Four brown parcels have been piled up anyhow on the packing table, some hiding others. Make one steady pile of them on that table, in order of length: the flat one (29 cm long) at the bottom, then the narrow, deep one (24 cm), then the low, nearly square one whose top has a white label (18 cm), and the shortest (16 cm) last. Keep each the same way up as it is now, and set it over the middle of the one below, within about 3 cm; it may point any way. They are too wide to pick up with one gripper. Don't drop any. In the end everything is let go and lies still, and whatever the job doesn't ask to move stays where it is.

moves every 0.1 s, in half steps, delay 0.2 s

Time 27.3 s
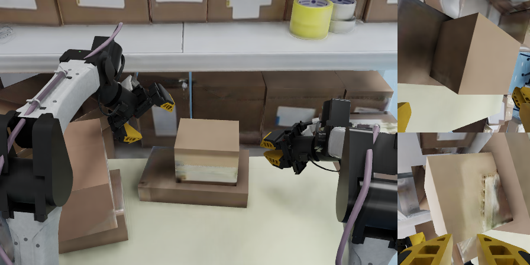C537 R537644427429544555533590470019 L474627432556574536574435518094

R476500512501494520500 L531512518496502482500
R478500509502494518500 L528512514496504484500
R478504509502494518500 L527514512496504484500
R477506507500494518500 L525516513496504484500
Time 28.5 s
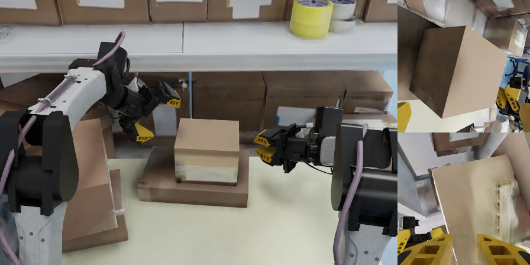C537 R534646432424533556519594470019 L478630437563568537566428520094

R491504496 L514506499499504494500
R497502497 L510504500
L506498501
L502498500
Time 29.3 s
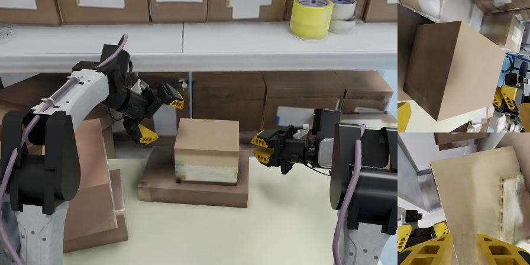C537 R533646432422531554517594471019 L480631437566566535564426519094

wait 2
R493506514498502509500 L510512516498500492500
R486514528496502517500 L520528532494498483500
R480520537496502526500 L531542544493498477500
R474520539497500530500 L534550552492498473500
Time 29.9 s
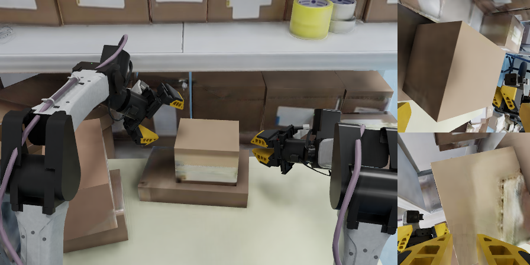C537 R532647433421529554514594470019 L481631438568565535562424519094

R477504534500500525500 L531538544494498475500
R480490529503500522500 L529522536497500478500
R472480523505500513500 L534508521501500485500
R463478519508498508500 L542500513502500489500
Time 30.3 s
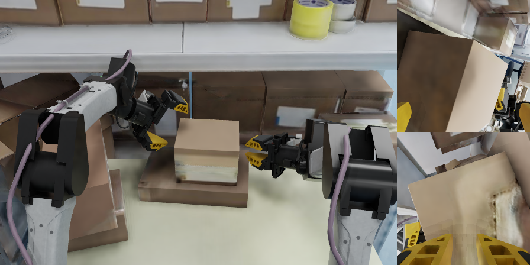C537 R529653438419522554501593464019 L485640445574559533553419525094

R463480509507494504500 L543492500502506491500
R470484503505492503500 L539490493500510490500
R473484498505490503500 L538486485499512488500
R461480491507484503500 L550478478500518482500
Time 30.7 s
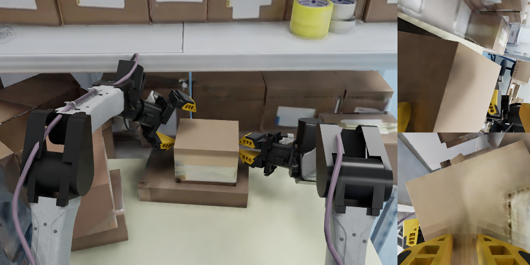C537 R525651439417518552499594465019 L490640446576556533551417524094

R461480491507484503500 L550478478498518484500
R463480492507486503500 L548480479498518484500
R463480492507486503500 L548480479498518484500
R463480492507486503500 L548480479500518484500
R463464490505484503500 L548466475496518482500
R463448490505484503500 L548452468492518483500
R464426488503484503500 L548424466492518483500
R466406485501484504500 L549398462494518483500
R477382464505486503500 L560378449498518482500
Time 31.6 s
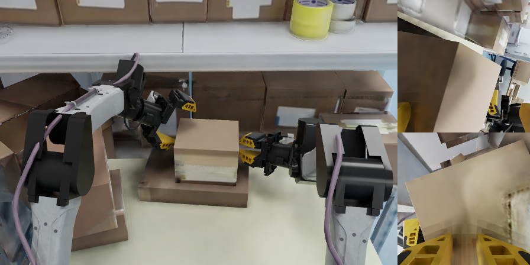C537 R525651439417519552498593464019 L490639446576557532551418526094

R489358445510486500500 L569372435500520482500
R508364428516488498500 L588392418499524480500
R504398437516488498500 L584406419500524482500
R512436429512488499500 L591400413504524481500
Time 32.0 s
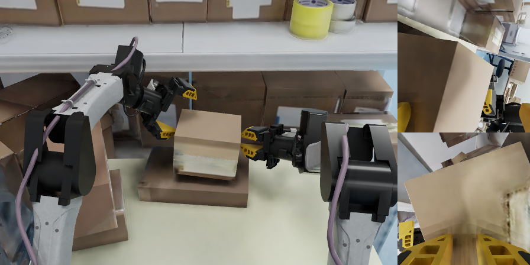C537 R527639436418520553498593462019 L492631445577556531550417526094

R514462427506488499500 L590396409506524480500
R501470434504486499500 L578400418508522480500
R511460432508488498500 L589400414508524480500
R518454426512490499500 L595404412510524479500
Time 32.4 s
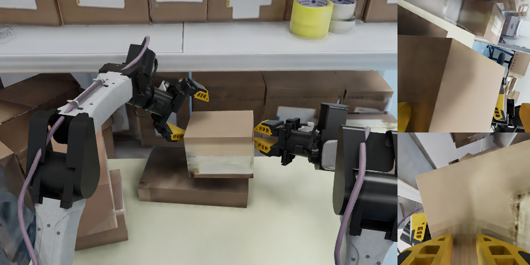C537 R535637429420521556498593463019 L500628439579556526550417525094

R505456433510488500500 L585412423510522479500
R511454432510488500500 L589414422510522479500
R513454431512486499500 L591416422510522479500
R524460418511488502500 L603418415510526479500
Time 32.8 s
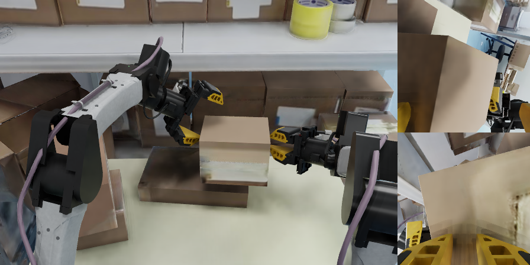C537 R543636424424522560498593463019 L507626432581555522550417525094

R511460430511486502500 L590418426512524481500
R507462433509486504500 L586416429512522481500
R507464431509486504500 L589420430512522479500
R519466422510488506500 L601422423513524476500
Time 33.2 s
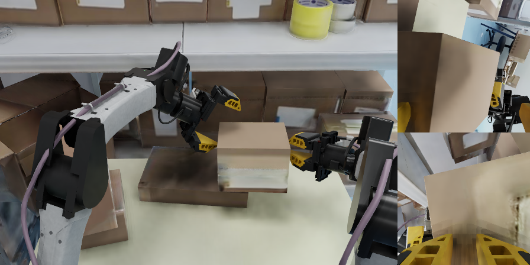C537 R552636418428524565499593464019 L517627426582555515551417524094

R529466421510492506500 L611422419513524476500
R530470425510492506500 L613424421513526476500
R527476430510492508500 L611420427515524474500
R524480433508492508500 L608424436516524474500
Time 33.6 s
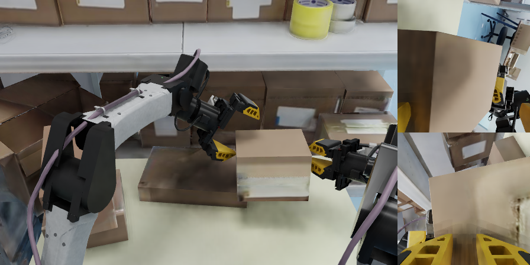C537 R564636411434526571499594465019 L529628417584554508551417523094

R525482441510494508500 L609434446518524473500
R530486450512496509500 L608448453518524473500
R534490459512496507500 L613458464518522471500
R531508474512496507500 L608476477518522471500
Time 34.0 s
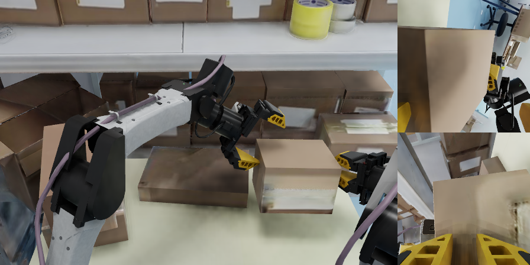C537 R576639404442527576500594466019 L541627408586552500551416520094

R525522484510496510500 L599486485520520473500
R521526491512496509500 L590490491520520473500
R501536496511492512500 L575496497522516472500
R487546497509490514500 L562502502522514472500
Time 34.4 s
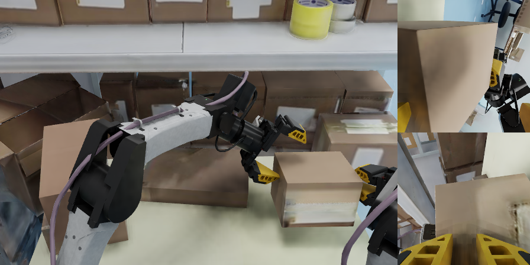C537 R587647403448529580501594466019 L552636406586550495550416519094

R472550492506488517500 L546500504521512475500
R462548488504486519500 L539504501519510477500
R460534487504486519500 L536496498517510478500
R458526485503486520500 L536488496519510477500
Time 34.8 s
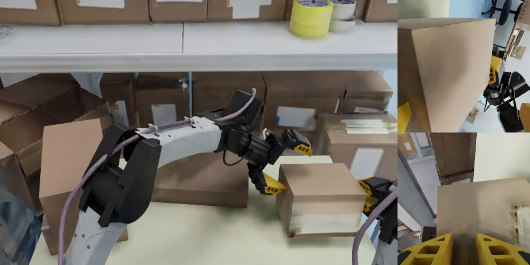C537 R590657403449529581501594467019 L555646406586550494550415518094

R457516483503486520500 L536478496517510478500
R457512483503486522500 L536474496518510479500
R461520480497490521500 L528490498513508485500
R463526480492492520500 L520506497508506492500
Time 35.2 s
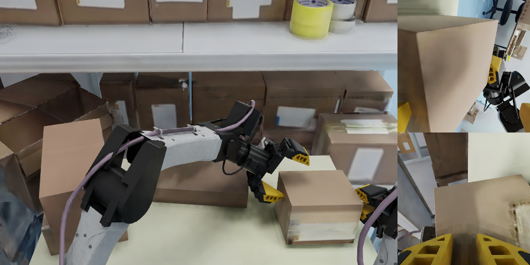C537 R590662404449528581501595468019 L555650406587549494549415518094

R478522483493496514500 L510514500505504495500
R493514487494500508500 L501518506502500500500
R502508491495502503500 L495518503499500502500
R513504493496504501500 L486520501495498505500
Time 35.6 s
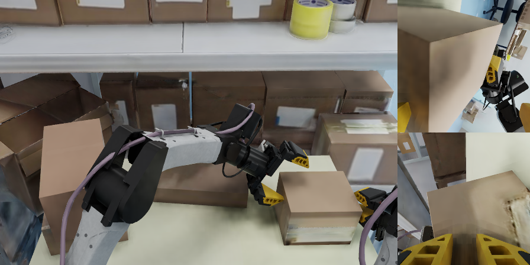C537 R590663403449528581501595468019 L555652406587549493550415518094

R517502492 L481518496495500505500
R521500491498502500500 L478516493495502503500
R529482500500498500500 L456500498503502505500
R537462508503498497500 L435480505512502506500
R538444512505496497500 L415460505520502508500
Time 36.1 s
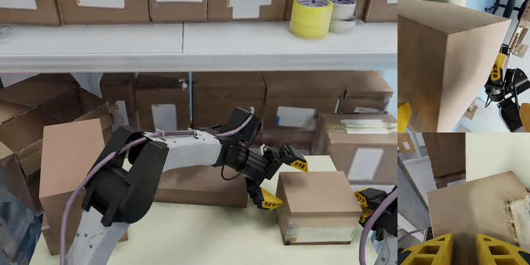C537 R590663404448528581501595468019 L554655403586550489551416521094

R532438507506496499500 L399432509526502506500
R524440505502496501500 L396414514532502505500
R518456496 L419426513528502504500
R507464494499498504506 L429446504522502507491
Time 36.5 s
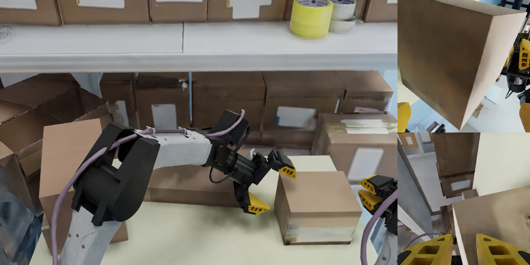C537 R595655408447526581506596473019 L543652403584553491554417515094

R501468494499496504506 L434468499517502510491
R499464496 L431476495515502513495
R500460500500496500500 L433470501515500511500
R499464496 L439464504516498509500
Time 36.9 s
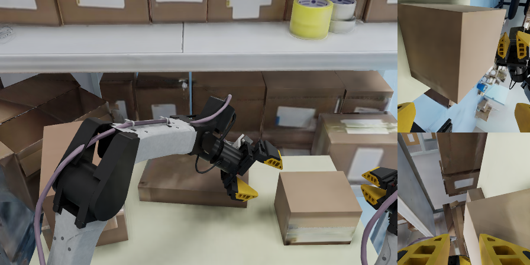C537 R595652408445525580505596473024 L537648402583555492555417507086

R497464497 L446464504516498509500
R495466497502498500500 L449468503514498507500
R498464499501496498500 L450472505514496509500
R500460498 L450474505512496509500
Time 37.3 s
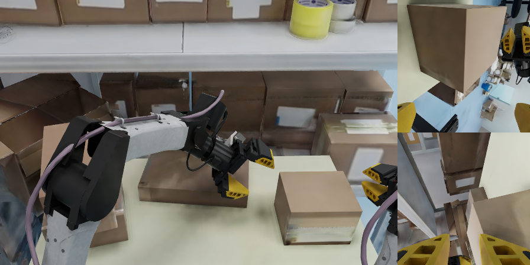C537 R595651409444526579505596472024 L533645402583556493556417503086

R500458498 L450474505512496509500
R497466495 L455474508512496507500
R497470495 L459476509512494507500
R499470494 L463478509510494508500
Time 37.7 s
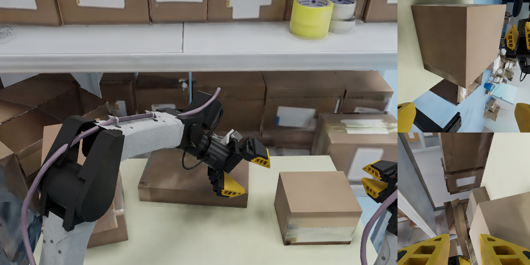C537 R595649410443526578506596473024 L530644402582557493557418501086

R501470494 L466480506510494506500
R503470493 L467480508508494506500
R503470493 L469478507510494506500
R503470493 L474480510510494506500
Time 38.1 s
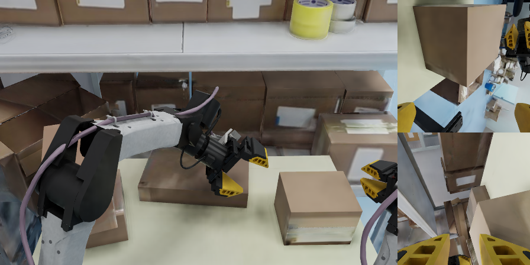C537 R594649410443526578505596472024 L529644401582557493557418501086

R503474493 L483488508507496504500
R501484496 L491502504
R501496498 L496510501
L498510500
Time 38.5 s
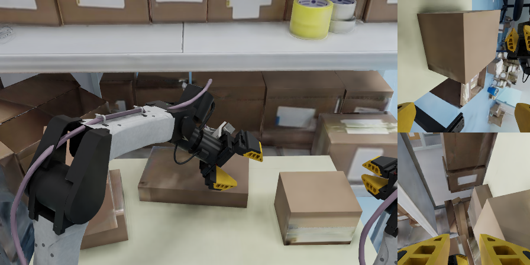C537 R594645409443526578507596474024 L526640402581558498558419498086

L500508500
L500506502
L502504501
L502504501
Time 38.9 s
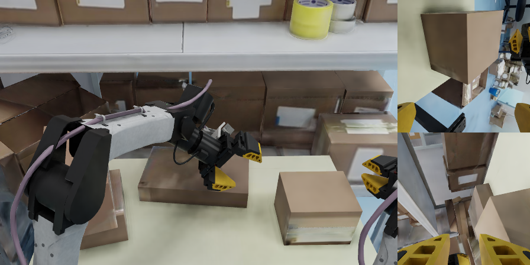C537 R594645409443526578507596473024 L525641403581559498559419498086

L502504501
L502504501
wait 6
R476492503498496500500 L473490500507500503500
R450480507496490501500 L447478500514502507500
R446478506494490501500 L442476497516502507500
R428472506492486502500 L430460489522504507500
R419466504492486500500 L426444482527508508500
R410466502490486500500 L417436480531508511500
R432476499490490500500 L436450482525506509500
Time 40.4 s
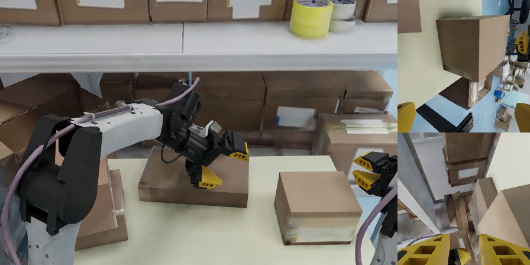C537 R586642411437526574509596474024 L516639404579562502562422493086

R431488495486490501500 L433458478525508511486
R427500494482490504500 L429464475524508513486
R411500496480488503500 L415462477526508515492
R427498494484490502500 L434464480521506512500
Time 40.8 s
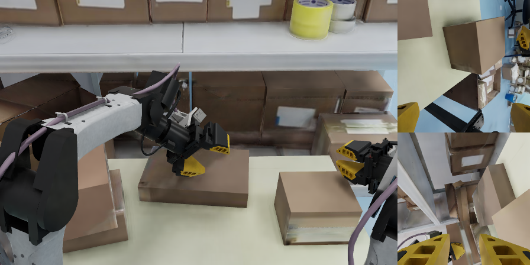C537 R576638413432526568511596475024 L506633403576564508564425483072

R428502490484490502491 L433462478523508511482
R428508490482490502491 L431464475523510511482
R414510491480488503495 L415460477527508512490
R425510488482492500500 L433466478523506511500
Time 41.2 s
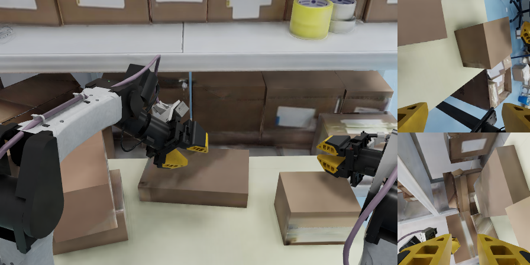C537 R566636414426527562513596474016 L495629403574566513567430475054

R427508488482492500494 L435466476523508511479
R430508491483492498494 L433470474523510511480
R419510494483488498500 L417470476525508513489
R435510492487490497500 L435470478521506510500
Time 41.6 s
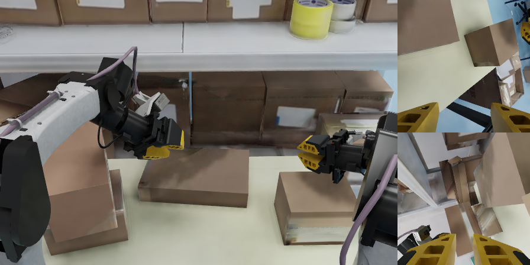C537 R554635414421528554513594470010 L484625403571568520570436467034

R435508492489490496500 L440470473521510512481
R433506495489492496500 L436472474523510511481
R421506496489488496500 L422470475525510513490
R436504496491492496500 L437468477523508509500
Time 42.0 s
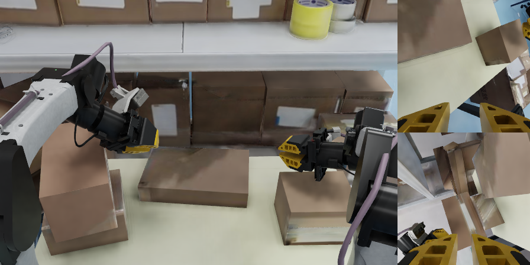C537 R543636414416530546515593467010 L472623403568569525572443461015

R438502498493492496489 L445466474523510509491
R435504503492492494489 L443466474525512509491
R421502504494488493500 L427462476529512510500
R437502504496492493500 L446460478526510506500
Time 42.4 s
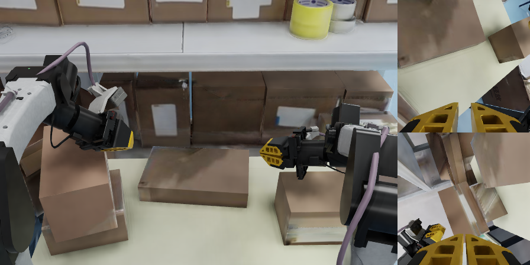C537 R532636413413531538517592464000 L460622402564570531575451456003

R439500510497492495500 L453458476528512504496
R435504513495492495500 L453456476531514503500
R421504514495490495500 L439454475534514505500
R435510513495492495500 L456458477528512504500
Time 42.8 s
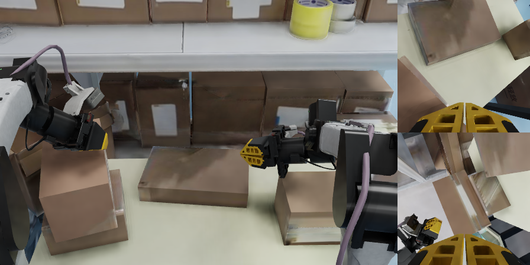C537 R519635413409531528520591464000 L445621402559570540578461451000

R435516513492494494500 L464460478528514504500
R434516515492494494500 L462462478531516503500
R420516516492490494500 L448464477534514505500
R435514513495492495500 L463466482527512502500
